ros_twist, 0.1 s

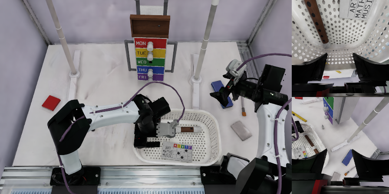R 292 -271 242, 64 68 -37, 77 -61 21, 89. L 156 33 55, -5 -13 -99, -100 7 4, 89. Camera -175 0 944, 51 2 -86, 0 -100 -2

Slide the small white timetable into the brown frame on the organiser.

right_twist: {linear: {x: 0.000, y: 0.000, z: 0.000}, angular: {x: 0.00, y: 0.00, z: 0.00}}
right_gripper: {position: 0.089}
left_twist: {linear: {x: -0.007, y: 0.027, z: -0.001}, angular: {x: 0.01, y: 0.00, z: 0.05}}
left_gripper: {position: 0.089}
